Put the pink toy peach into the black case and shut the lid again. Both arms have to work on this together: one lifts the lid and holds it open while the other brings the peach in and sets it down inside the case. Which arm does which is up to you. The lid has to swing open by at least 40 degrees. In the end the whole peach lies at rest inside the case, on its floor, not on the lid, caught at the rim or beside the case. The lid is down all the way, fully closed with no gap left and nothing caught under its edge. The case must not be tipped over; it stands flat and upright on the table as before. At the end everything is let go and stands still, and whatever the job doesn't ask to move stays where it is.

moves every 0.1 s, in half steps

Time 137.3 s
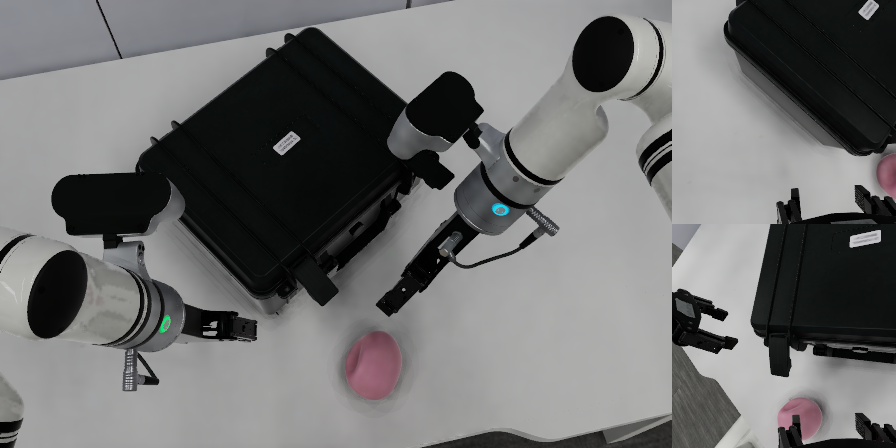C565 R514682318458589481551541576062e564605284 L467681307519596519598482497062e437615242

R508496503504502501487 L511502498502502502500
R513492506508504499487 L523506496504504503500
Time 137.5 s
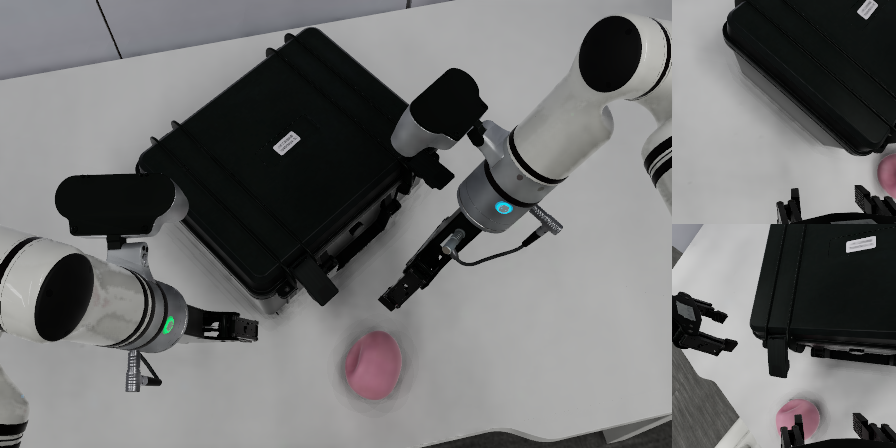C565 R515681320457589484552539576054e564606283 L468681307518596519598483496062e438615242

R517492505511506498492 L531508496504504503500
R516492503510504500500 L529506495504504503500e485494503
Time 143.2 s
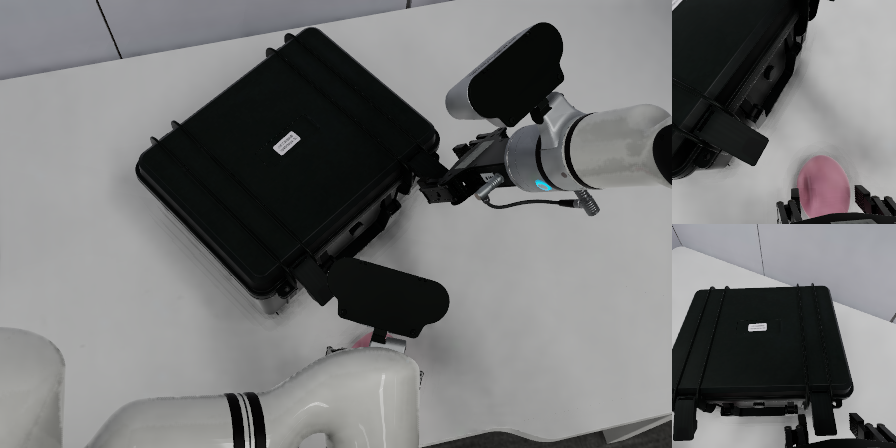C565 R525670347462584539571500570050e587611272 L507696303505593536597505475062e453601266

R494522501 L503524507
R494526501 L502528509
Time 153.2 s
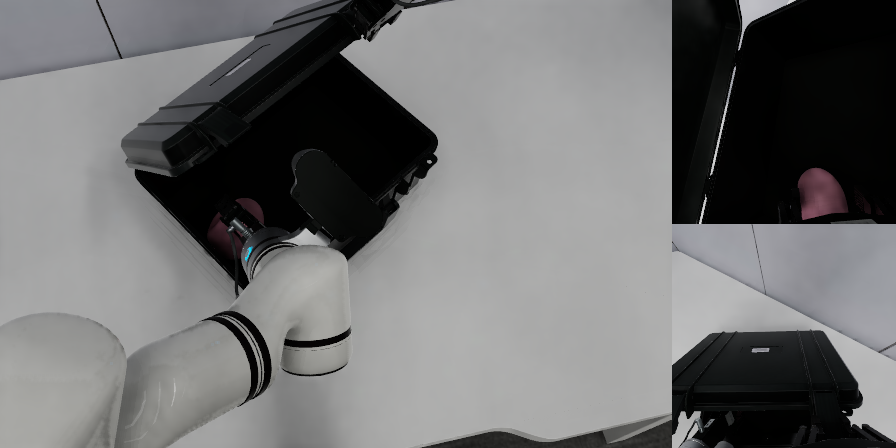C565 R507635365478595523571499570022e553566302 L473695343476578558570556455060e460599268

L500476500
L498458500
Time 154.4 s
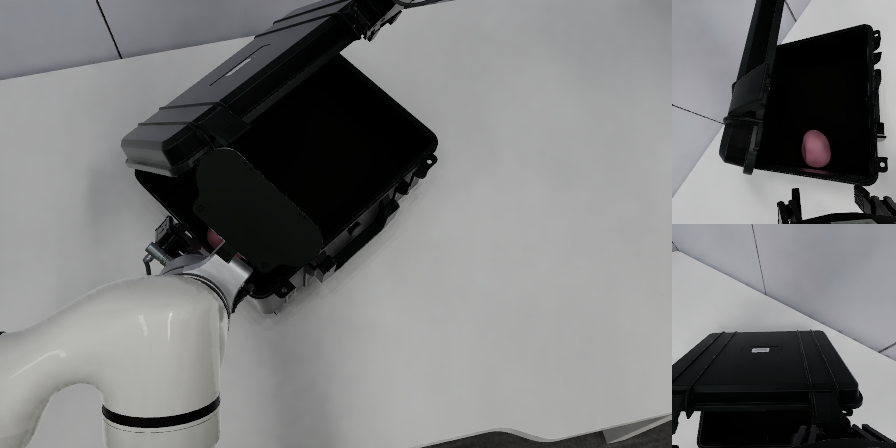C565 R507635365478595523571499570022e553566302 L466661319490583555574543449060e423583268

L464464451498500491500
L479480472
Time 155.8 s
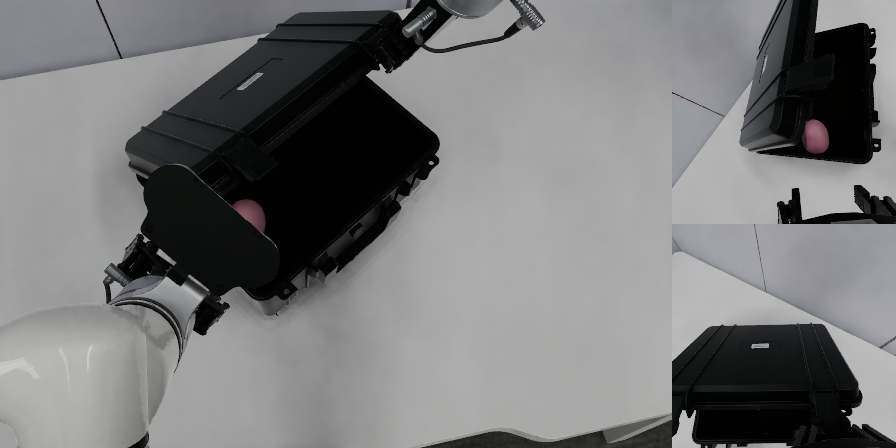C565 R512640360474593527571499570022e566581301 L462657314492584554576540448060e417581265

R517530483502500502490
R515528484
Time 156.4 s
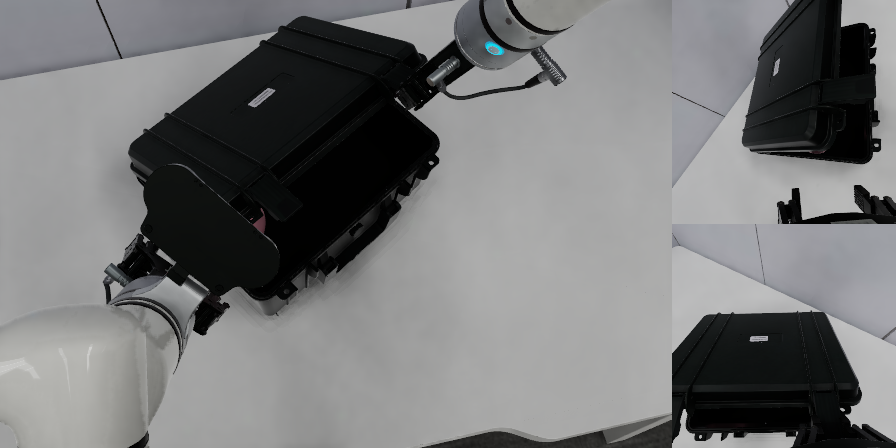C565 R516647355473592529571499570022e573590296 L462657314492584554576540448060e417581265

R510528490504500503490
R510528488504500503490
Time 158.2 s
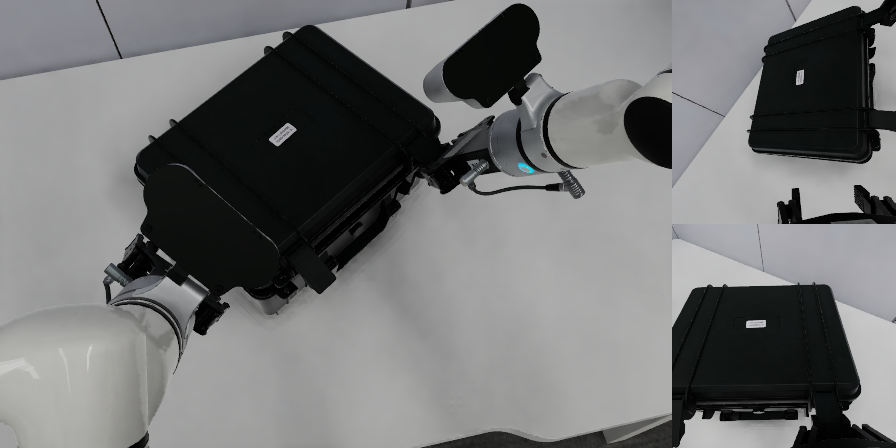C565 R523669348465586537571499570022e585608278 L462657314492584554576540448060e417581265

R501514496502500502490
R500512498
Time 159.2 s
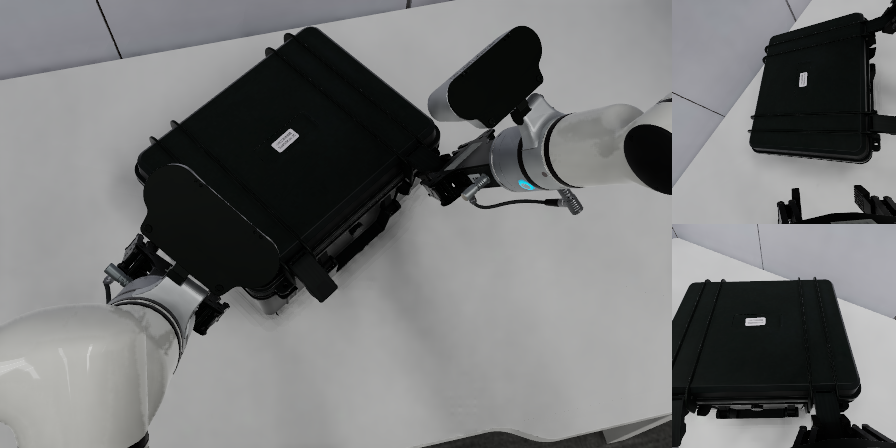C565 R523673348464585538571499570022e586610275 L462657314492584554576540448060e417581265

R498508500502500502490
R498508500
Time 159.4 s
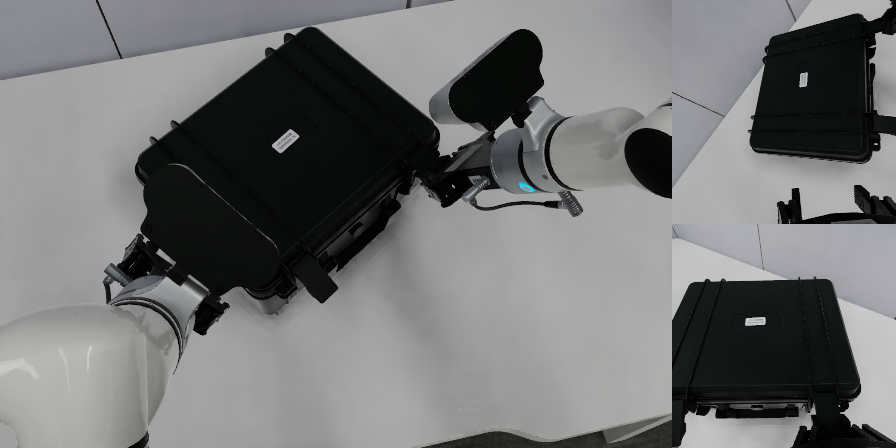C565 R524674348464585538571499570022e586610274 L462657314492584554576540448060e417581265

R498508498
R500508498e508498499
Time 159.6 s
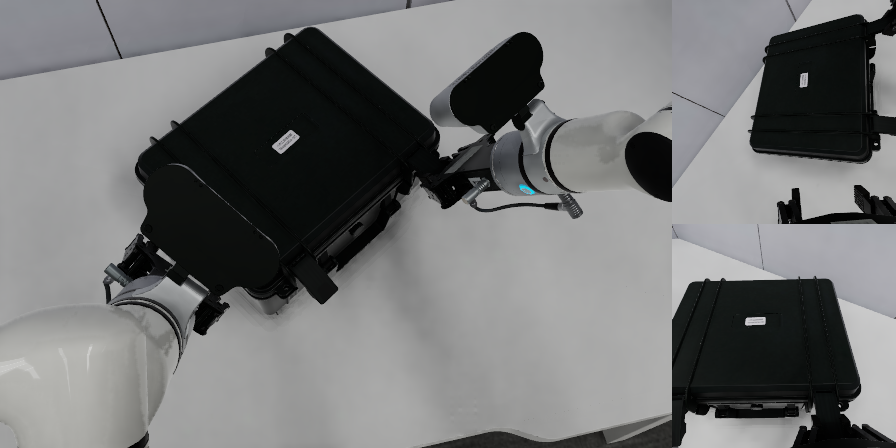C565 R524674348464585539571499570022e586610274 L462657314492584554576540448060e417581265

R500508498e510496500
R500506500
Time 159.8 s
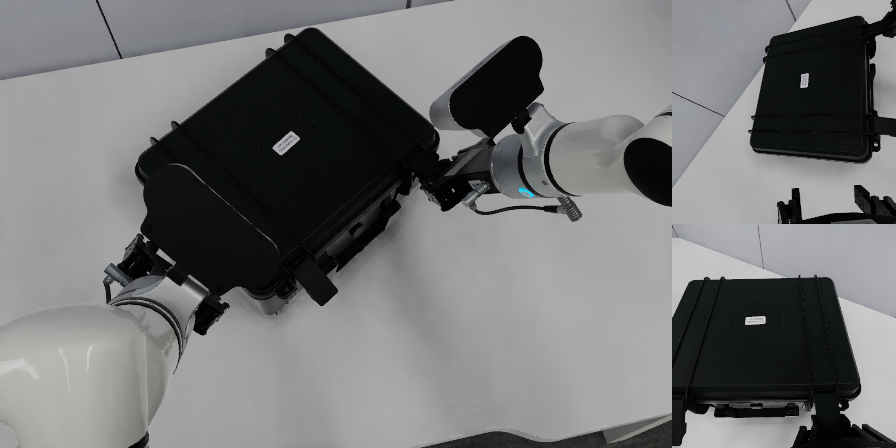C565 R524675347464585539571498570022e587610274 L462657314492584554576540448060e417581265

R500506500502500502490
R500506500
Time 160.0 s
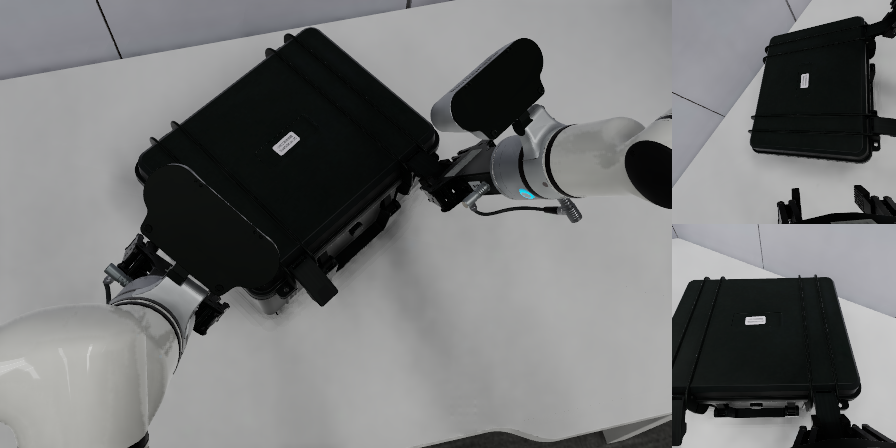C565 R524675348463584539571499570022e587610274 L462657314492584554576540448060e417581265

R498504498
hold
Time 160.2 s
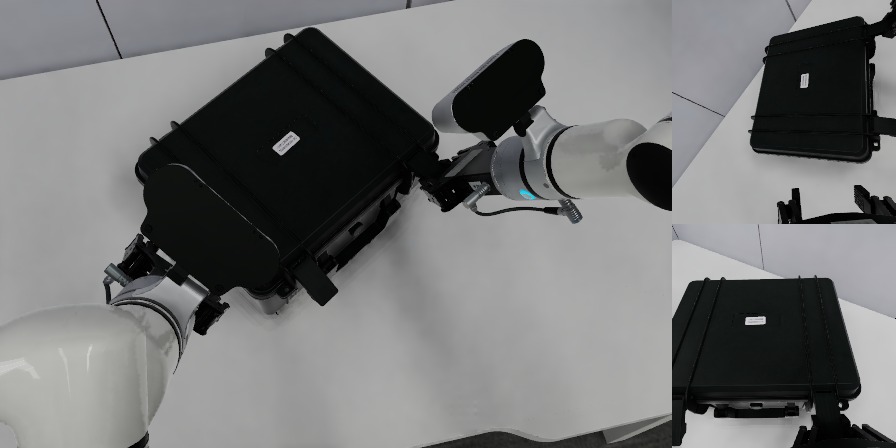C565 R524676348463584539571498570022e587610274 L462657314492584554576540448060e417581265

hold
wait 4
R500502498498500500527
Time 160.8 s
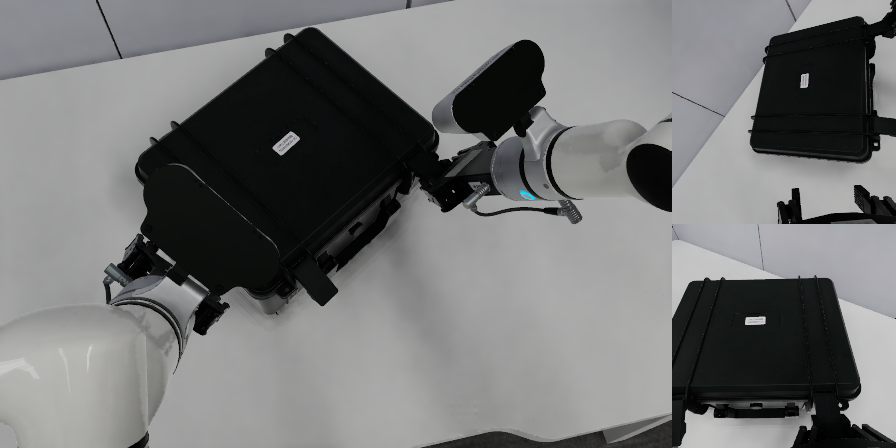C565 R524676348463584539571498570026e587610274 L462657314492584554576540448060e417581265

R500502498498500500527
R500502500500500500519
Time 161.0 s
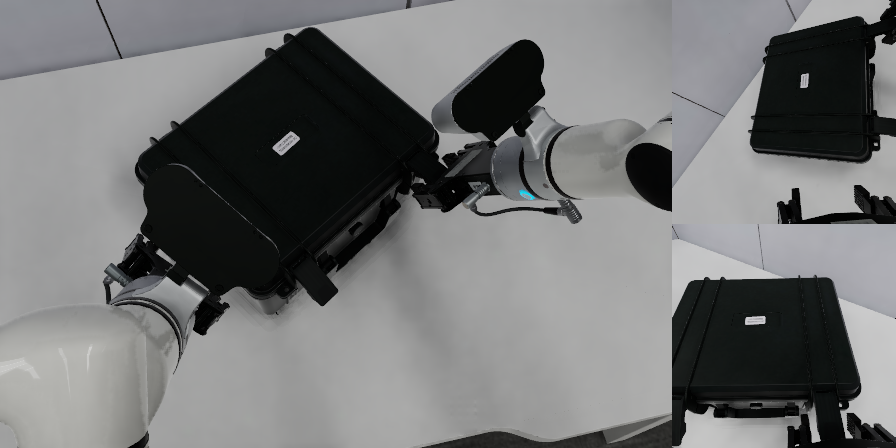C565 R524676348463584539571498570046e587610274 L462657314492584554576540448060e417581265

hold
hold
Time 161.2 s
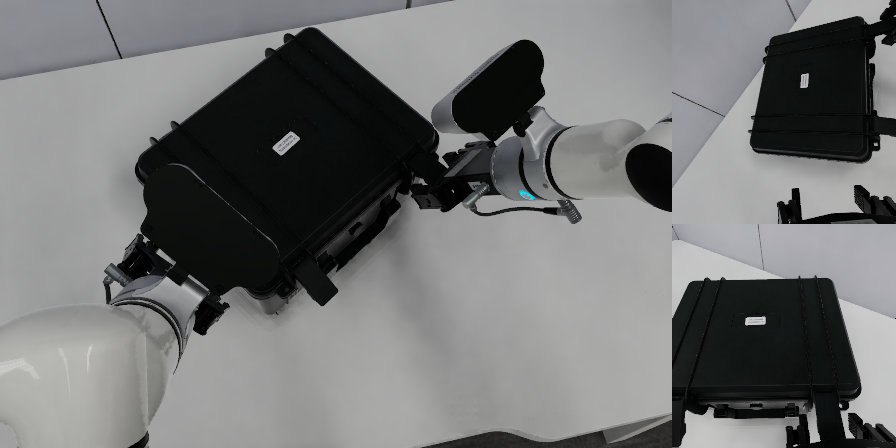C565 R524676348463584539571498570047e587610274 L462657314492584554576540448060e417581265

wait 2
R508476491496500501500
R517452483494498501500
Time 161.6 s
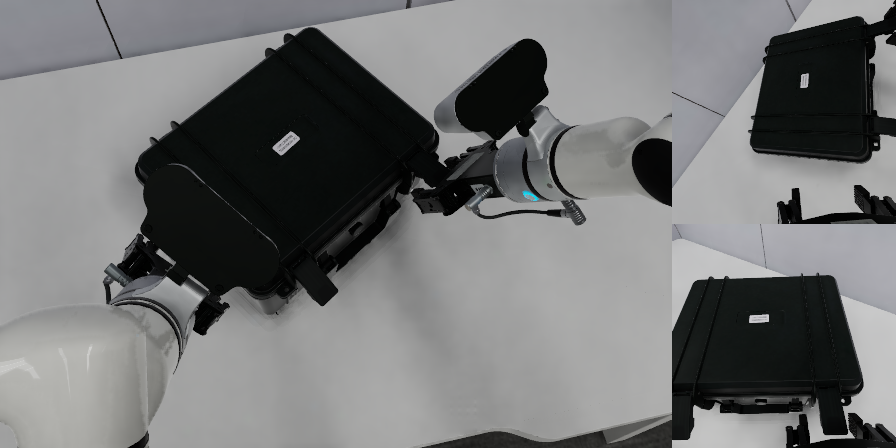C565 R524673346462585537571501571047e589609274 L462657314492584554576540448060e417581265

R532438483486492501500
R541440477474486499500
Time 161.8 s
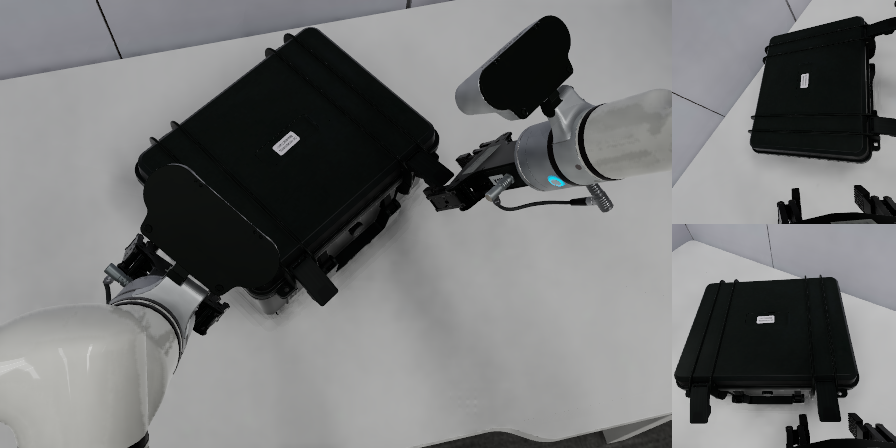C565 R527667343460587529568507573047e592605277 L462657314492584554576540448060e417581265

R539446485476488500500
R531452487480490500500
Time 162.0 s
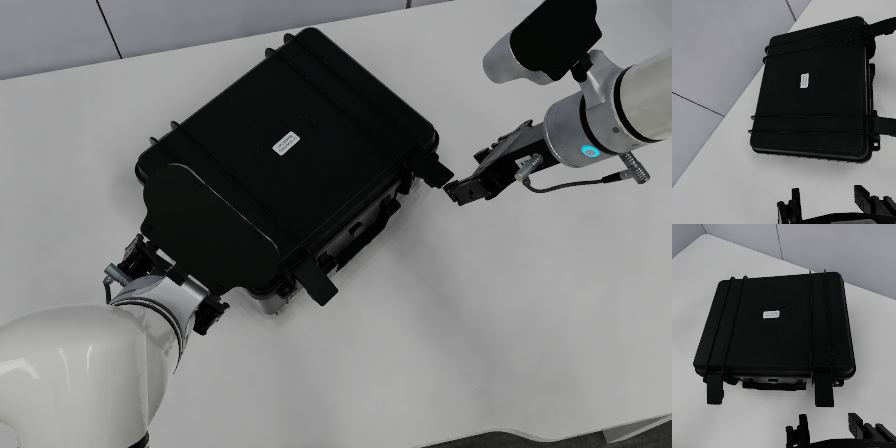C565 R531662341459589519565514575047e594600282 L462657314492584554576540448060e417581265

R518474493488494500500
R508488503
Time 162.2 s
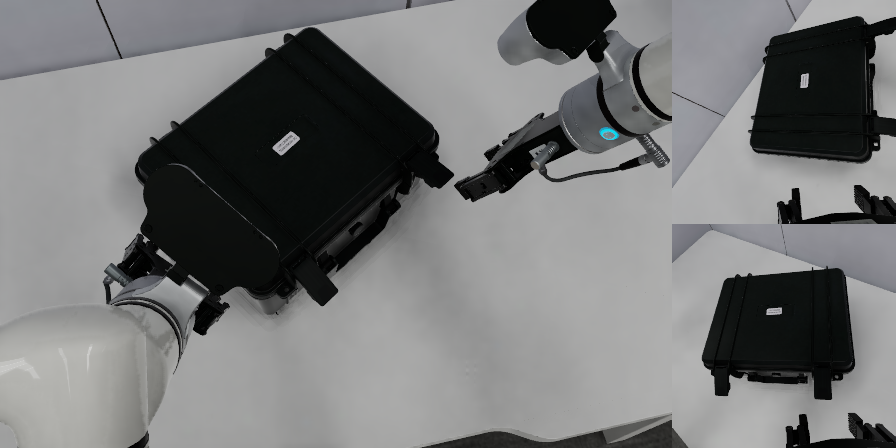C565 R532660340459590516564516575047e594598284 L462657314492584554576540448060e417581265

R502498502
R502498502
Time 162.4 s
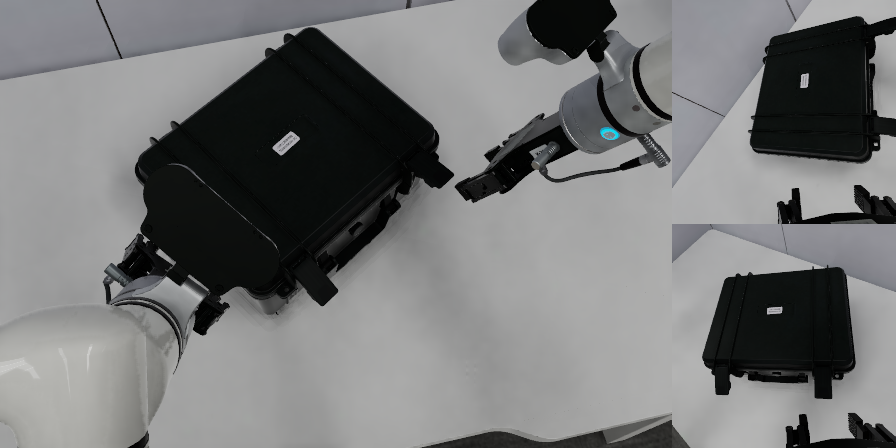C565 R532660340459590515563516576047e594598284 L462657314492584554576540448060e417581265

R502498502
R502496502
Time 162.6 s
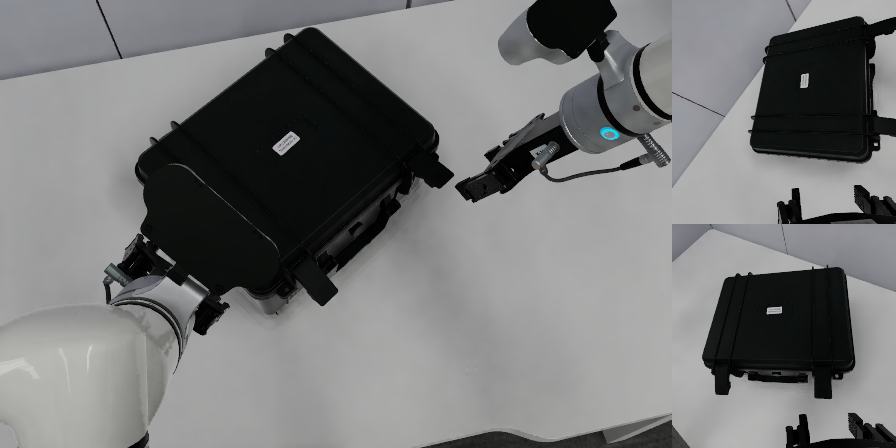C565 R532660340459590515563516576047e594598284 L462657314492584554576540448060e417581265

R500498502
hold
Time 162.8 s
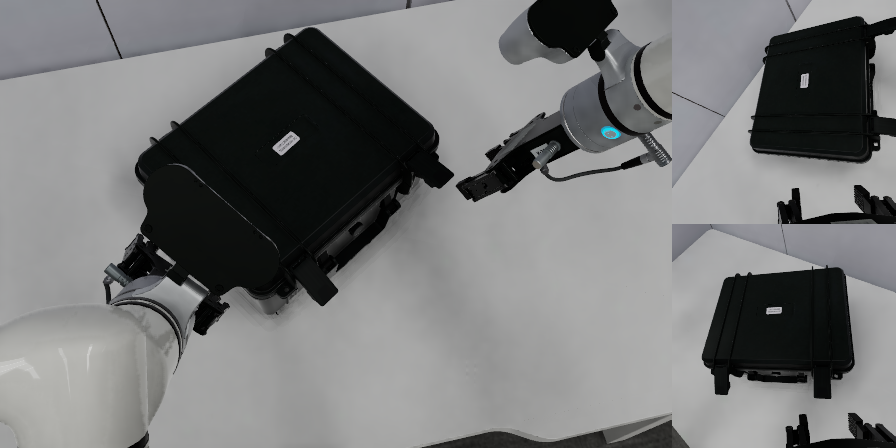C565 R532660340459590515563516576047e594598284 L462657314492584554576540448060e417581265

hold
hold
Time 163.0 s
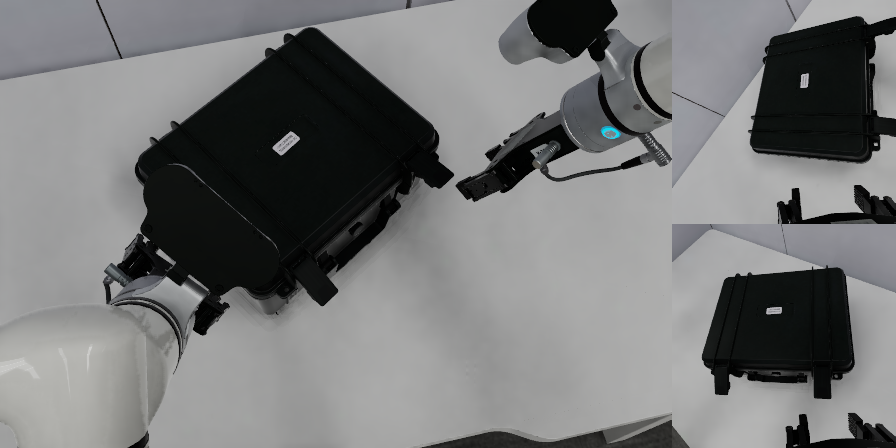C565 R532660340459590515563516576047e594598284 L462657314492584554576540448060e417581265

hold
hold
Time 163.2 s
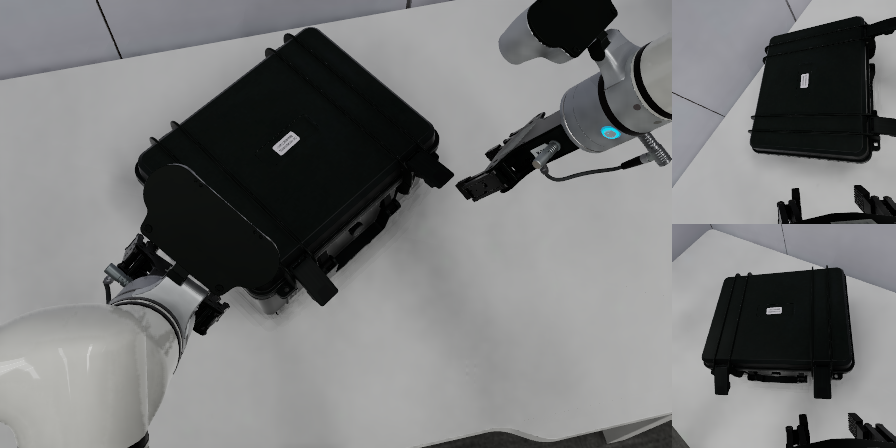C565 R532660340459590515563516576047e594598284 L462657314492584554576540448060e417581265

hold
hold
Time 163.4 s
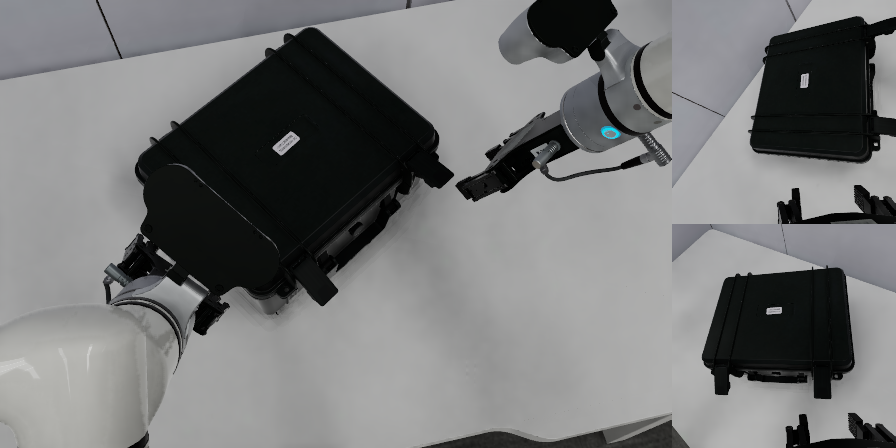C565 R532660340459590515563516576047e594598284 L462657314492584554576540448060e417581265

done
